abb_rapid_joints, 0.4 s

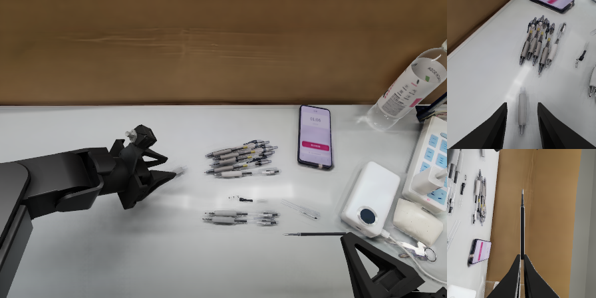R joints -22 39 63 -106 56 -4 31, 427 -86 143, 90 44 -3, -1 9 100, 4. L joints 47 -22 -27 38 13 -63 -14, 589 182 45, 38 -70 -61, -88 -47 -1, 35. Camera 384 106 485, 48 -7 -87, -5 -100 5
T_ROB_R: MoveAbsJ [-22.2,38.9,62.7,-105.8,56.0,-3.5,31.4], vmax, fine, tool0;
T_ROB_R: g_MoveTo 3.9;
T_ROB_L: MoveAbsJ [46.5,-22.0,-26.6,37.6,13.0,-62.6,-13.6], vmax, fine, tool0;
T_ROB_L: g_MoveTo 34.9;

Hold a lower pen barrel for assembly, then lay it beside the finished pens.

T_ROB_R: g_MoveTo 0.0;
T_ROB_L: MoveAbsJ [49.4,-20.8,-31.1,30.9,7.1,-62.9,-4.4], vmax, fine, tool0;
T_ROB_L: g_MoveTo 34.3;
